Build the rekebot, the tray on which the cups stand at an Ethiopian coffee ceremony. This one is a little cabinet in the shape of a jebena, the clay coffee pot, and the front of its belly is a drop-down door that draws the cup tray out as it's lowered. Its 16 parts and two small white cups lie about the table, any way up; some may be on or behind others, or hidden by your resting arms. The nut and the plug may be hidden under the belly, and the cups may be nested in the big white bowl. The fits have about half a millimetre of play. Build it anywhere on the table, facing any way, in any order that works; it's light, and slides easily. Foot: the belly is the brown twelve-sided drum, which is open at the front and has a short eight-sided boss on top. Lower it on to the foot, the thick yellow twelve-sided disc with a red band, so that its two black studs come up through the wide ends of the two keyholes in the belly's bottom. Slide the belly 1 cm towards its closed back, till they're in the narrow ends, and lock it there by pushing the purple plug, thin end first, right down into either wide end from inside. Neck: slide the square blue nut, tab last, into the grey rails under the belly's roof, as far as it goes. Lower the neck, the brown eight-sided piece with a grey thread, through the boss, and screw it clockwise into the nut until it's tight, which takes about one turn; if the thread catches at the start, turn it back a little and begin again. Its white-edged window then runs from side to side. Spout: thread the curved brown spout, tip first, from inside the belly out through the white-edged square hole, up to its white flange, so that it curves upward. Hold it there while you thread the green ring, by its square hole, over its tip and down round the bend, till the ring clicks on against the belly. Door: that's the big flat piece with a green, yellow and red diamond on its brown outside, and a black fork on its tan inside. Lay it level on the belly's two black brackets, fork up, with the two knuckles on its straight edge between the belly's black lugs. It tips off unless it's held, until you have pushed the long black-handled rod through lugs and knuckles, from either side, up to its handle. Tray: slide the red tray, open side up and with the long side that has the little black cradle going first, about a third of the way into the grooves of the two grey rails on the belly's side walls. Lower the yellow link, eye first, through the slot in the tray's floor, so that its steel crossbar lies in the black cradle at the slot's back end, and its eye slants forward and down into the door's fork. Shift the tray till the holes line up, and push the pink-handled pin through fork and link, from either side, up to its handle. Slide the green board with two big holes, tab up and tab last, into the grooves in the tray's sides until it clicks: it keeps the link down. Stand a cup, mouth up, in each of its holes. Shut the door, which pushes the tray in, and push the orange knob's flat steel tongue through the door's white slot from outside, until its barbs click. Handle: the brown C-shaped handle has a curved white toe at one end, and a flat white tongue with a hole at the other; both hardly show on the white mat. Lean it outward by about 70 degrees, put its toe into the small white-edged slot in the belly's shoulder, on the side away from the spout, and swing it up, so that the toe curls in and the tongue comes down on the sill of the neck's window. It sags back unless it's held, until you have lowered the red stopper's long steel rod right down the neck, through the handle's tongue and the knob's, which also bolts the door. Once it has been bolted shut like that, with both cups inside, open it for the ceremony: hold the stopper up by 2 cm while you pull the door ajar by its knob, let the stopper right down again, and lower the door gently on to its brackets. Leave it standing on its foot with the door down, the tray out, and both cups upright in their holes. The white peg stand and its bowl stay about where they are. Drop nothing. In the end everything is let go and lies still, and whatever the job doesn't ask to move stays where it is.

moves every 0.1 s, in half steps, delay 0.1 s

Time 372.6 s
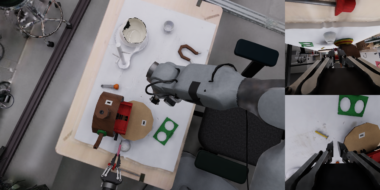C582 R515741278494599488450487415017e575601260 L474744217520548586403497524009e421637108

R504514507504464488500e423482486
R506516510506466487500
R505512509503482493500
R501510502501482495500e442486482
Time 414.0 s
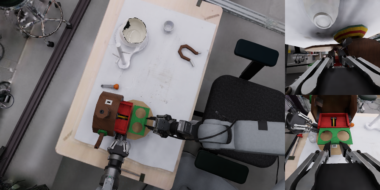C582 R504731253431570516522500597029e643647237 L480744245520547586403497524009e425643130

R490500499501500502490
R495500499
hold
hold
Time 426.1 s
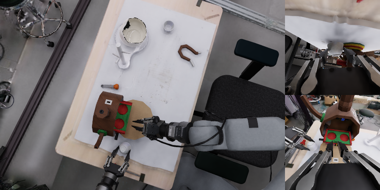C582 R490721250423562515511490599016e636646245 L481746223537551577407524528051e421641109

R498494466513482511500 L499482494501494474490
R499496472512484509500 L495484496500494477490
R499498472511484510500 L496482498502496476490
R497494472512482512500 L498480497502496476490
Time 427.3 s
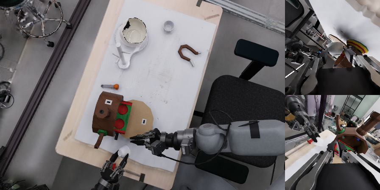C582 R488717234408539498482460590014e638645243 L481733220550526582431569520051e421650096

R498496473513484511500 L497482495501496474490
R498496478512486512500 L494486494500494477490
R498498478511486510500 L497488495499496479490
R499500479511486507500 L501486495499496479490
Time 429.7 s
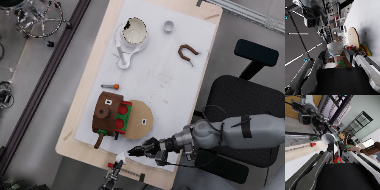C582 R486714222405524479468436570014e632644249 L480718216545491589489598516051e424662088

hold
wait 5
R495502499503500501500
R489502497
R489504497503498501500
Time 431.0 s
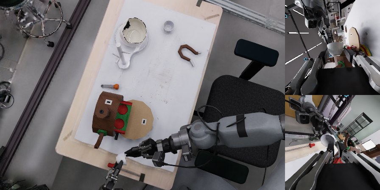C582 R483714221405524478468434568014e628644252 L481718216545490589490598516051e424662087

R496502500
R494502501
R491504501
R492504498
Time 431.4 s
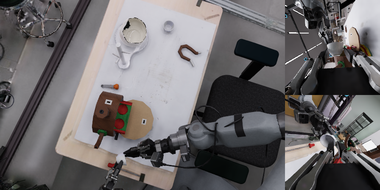C582 R481714221405524478468434568014e626644254 L481718216545490589490598516051e424662087

R492504498
R493504500
R493504500
R491504501
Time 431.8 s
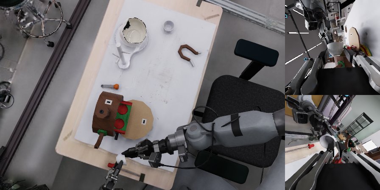C582 R480715220405524478468434568014e623644256 L481718216545490589490598516051e424662087

R493504500
R498502501502500499486
R501502502502500499486
R501500502502500499493
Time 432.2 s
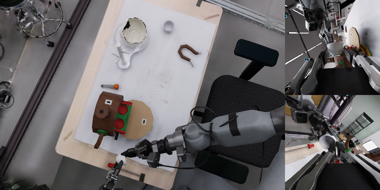C582 R479715220405524478468434568006e622644257 L481718216545490589490598516051e424662087

R501500502500500500495
R499500503500500500495
R499500503500500500495
hold
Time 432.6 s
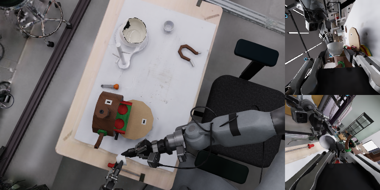C582 R479715220405524478467434568005e622644257 L481718216545490589490598516050e424662087

hold
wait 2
L498500501500500500520
L498500501500500500520
L500500500500500500518
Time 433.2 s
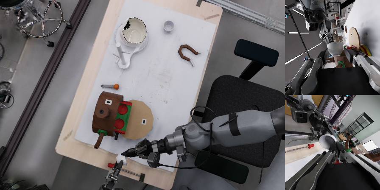C582 R479715220405524478467434568005e622644257 L481718216545490589490598516058e424662087

L500500500500502500506
hold
hold
hold
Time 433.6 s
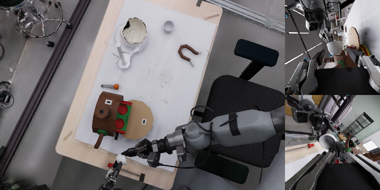C582 R479716221405524478467434568005e622644257 L480718216545490589490598516070e424662087

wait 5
R500500500504498500496 L495502489
R501500502507494500496 L489502478
R499498503508494502496 L485506472
R500500507508494502496 L485506472
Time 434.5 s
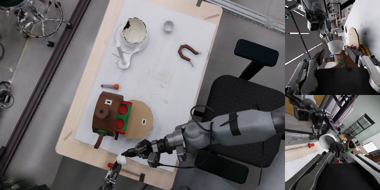C582 R479715220406525477466432564005e622644256 L479718214546490588490598516070e425662086

R500500504505494501496 L487506475
R501500506508492502496 L488510477501500506500
R501500506513488502496 L490516476500500512500
R502500511513488502496 L486518478501500513500
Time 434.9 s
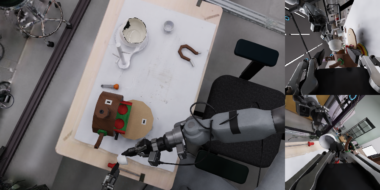C582 R479715220407526472463428558005e622644256 L477719209546491588487598517070e425661082

R500500512513490502496 L496518493501502518460
R501502509513490502496 L503522510501502525460
R500498507513488502496 L508520516502502527460
R500500507513488502496 L509520515503502524460
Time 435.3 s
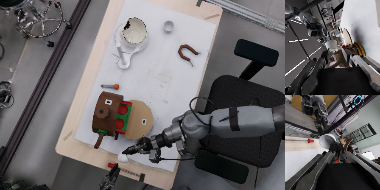C582 R480716222410528467459422548005e623644256 L477723208549497587473594519034e425659082

R500500507513488502496 L512522516501504525472
R501500506513488502496 L512522516501504525488
R500498507513488502496 L510518517504502526500
R500500507513488502496 L511522514502502527500
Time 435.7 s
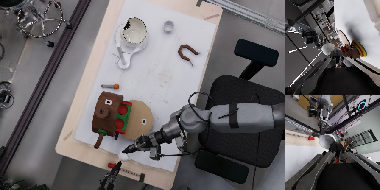C582 R480715222413530462456418536005e622643256 L479728212551505586456587521000e424658086

R500500507514488503496 L511520514501504525500
R501500509514488503496 L512518516503504524500
R501500509513486502496 L512520516503504524500
R500500507514486501496 L513520513501504525500
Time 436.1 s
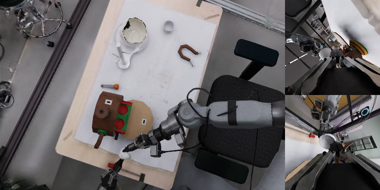C582 R480715223416532457455414524005e621643257 L481732215551513585441577524000e423657090

R501500509515486502496 L509520515501502525500
R500500507515486502496 L512518516504502526500
R499502510515486502496 L514520515503504524500
R500498507515484502496 L514520515503504524500
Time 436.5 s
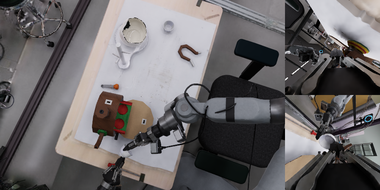C582 R481716225420537452454412510005e619642258 L483737218550521584428564527000e422655095

R501500509517484501496 L511520514502504527500
R501500509518484503496 L513520513501504525500
R501500509518484503496 L512518516503504524500
R499498510518482503496 L514520515503504524500
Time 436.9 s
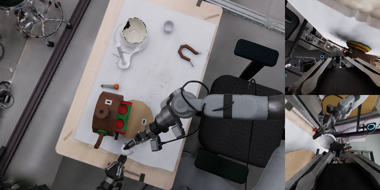C582 R481716226426543447455411491005e616641260 L485742222547530583417546531000e422653102

R499498510518482503496 L513518513503502524500
R500498512518482503496 L513518513503502524500
R501498509518482503496 L513520513503504524500
R498498508518484503496 L513518513502504522500
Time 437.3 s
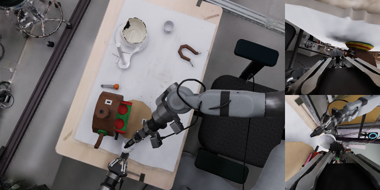C582 R482716227432548444459413475005e614640261 L487745225543536583411532533000e422652107

R499498505510492501496 L510510508501502513500
R500498504508492502496 L510510505500502512500e501506509
R503500505512488500496e484482508 L507516508500502516500e503506512
R499498505513488502496e479478508 L511512510502502515500
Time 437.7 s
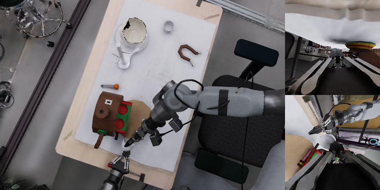C582 R482716228436553443462415463005e612639262 L488748227540541582408520535000e422652112

R500500504513488502496 L511512510502502515500
R502502503507492500496 L508512505500502512500
R500500504507492500496 L508510505499502510500
R500500504507492500496 L504508507501502509500
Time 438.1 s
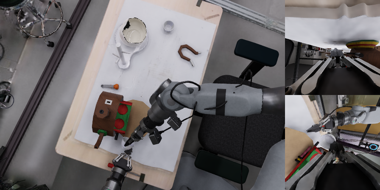C582 R482716229440556443466418454005e609636263 L489750229537544582407510536000e423652116

R502500503507492500496 L509506506500502507500
R505502504507492500496 L503510505500500507500
R502502503507492500496 L503508505501500509500
R502502503507494500496 L505508504500500507500
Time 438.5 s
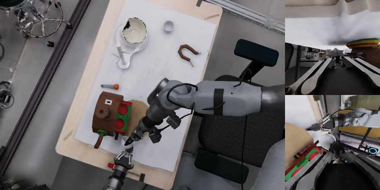C582 R482716230443559443470420448004e606631264 L490752231535545582407504537000e423652119

R502502503506494499496 L507508503500502504500
R503500501504494500496e485474502 L505506504500502504500
R502502503507492500496 L500506504
R501504506510492501496 L501504506
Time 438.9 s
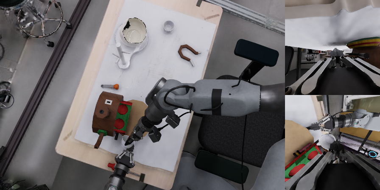C582 R483716230445561443473423443004e603628264 L491752232534546582408500538000e424652122

R500500504510492501496 L500502507
R502498503507492500496e477462500 L502502508
R501498502507490500496e471452499 L503500510
R502504508512492500496 L503500510
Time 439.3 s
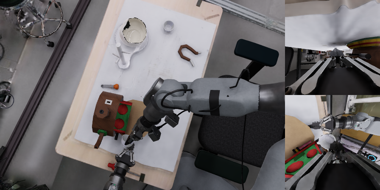C582 R483716230448564444477426437004e601624265 L491753233534547582408500538000e424652123

R501502506507496500496 L501500506
Re492488498
Re493488500
hold
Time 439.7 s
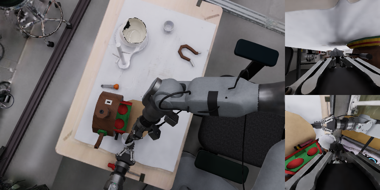C582 R483716232450567445479429433004e598620264 L491753234534547582408500538000e424652124

hold
R502502503510488501496 L500500504
R503502510523478503496 L503500510
R500498512528474504496e465450493 L502500508
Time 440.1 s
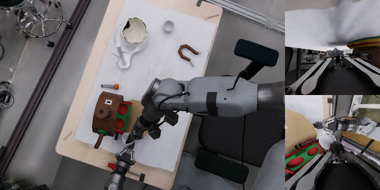C582 R484717232453570446483433428004e597618264 L491753235534547582408500538000e424653124

R501496509528474504496e458438488
R506500510529474501496
R506502510527474502496
R503500510525472503496e462446481
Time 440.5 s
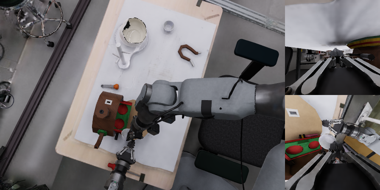C582 R484717235461579453500449414004e590608262 L492753236534547582408500538000e424653125

R502496508525472503496e457434475
R508500514529474501496
R507502512529474501496
R503500510528474504496e465446470
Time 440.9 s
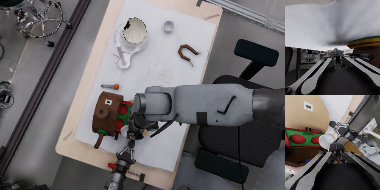C582 R485716237467587463519468407004e584599258 L492753236534547582408500538000e424653125

R502498508528474504496e463440462
R509502511529474501496
R506502510527474502496
R505500509527472502496
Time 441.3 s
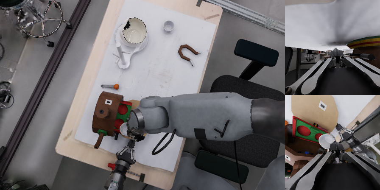C582 R485716239471592476538488408004e578589252 L492753236534547582408500538000e424653125

R505500509527472502496e479464469
R503500510528474504496e479464469
R507502512528474504496
R507502508527474502496
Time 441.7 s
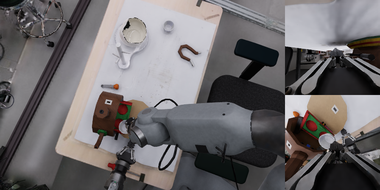C582 R486716242472595490556508417004e575583247 L492753236534547582408500538000e424653125

R507502508527474502496
R499504505520480502496
R491508505514486501496
R488510507512488500496
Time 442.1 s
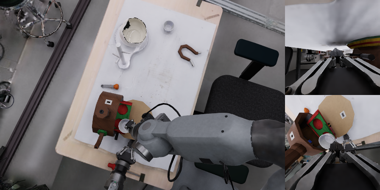C582 R486717244471596501568522430004e573580244 L492753236534547582408500538000e424653125

R492508502507492500496
R490508503
R489508502
R488506503
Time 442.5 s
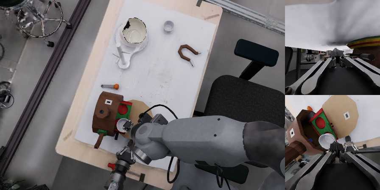C582 R484718245471595504571525434004e569580244 L492753236534547582408500538000e424653125

R488506503
R488504503
R490504503
R490504503
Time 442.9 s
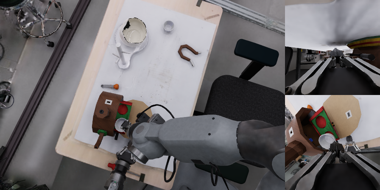C582 R482719245471595504571525434004e567581245 L492753236534547582408500538000e424653125

R490506503
R488504503
R489504505
R489504505
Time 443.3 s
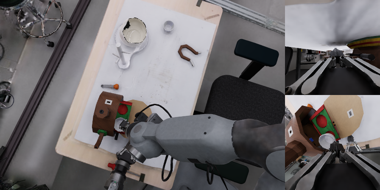C582 R480720245471595504571525434004e565582245 L492753236534547582408500538000e424653125

R490506503
R489506502
R489504502
R492502502
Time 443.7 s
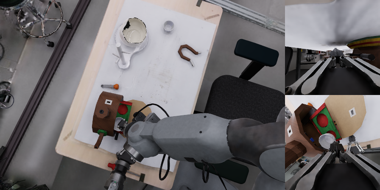C582 R479721246471595504571525434004e563582246 L492753236534547582408500538000e424653125

R497500502
hold
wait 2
R498508501
R498514501
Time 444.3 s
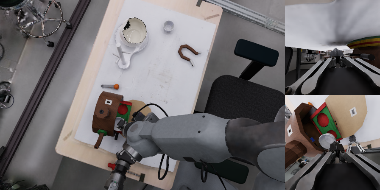C582 R478722246470595504571525434004e562583246 L492753236534547582408500538000e424653125

R498516501
R498514501
R498512501
R498508501
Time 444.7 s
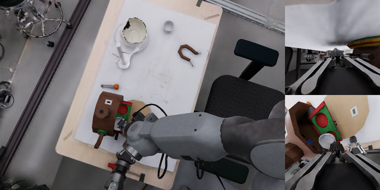C582 R478725246470595504571525434004e561584247 L492753236534547582408500538000e424653125

R498508501
R498508501
R500508500
R498508501
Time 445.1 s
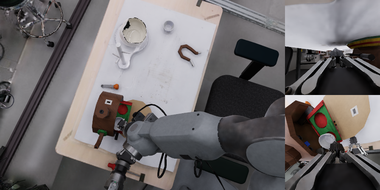C582 R478726246470595504571525434004e560585247 L492753236534547582408500538000e424653125

R498510501
R498510501
R498508501
R498508501
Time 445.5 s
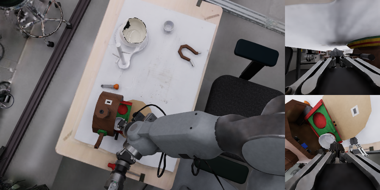C582 R478728246470595504571525434004e559586248 L492753236534547582408500538000e424653125

R498510501
R498510501
R498508501
R498504501
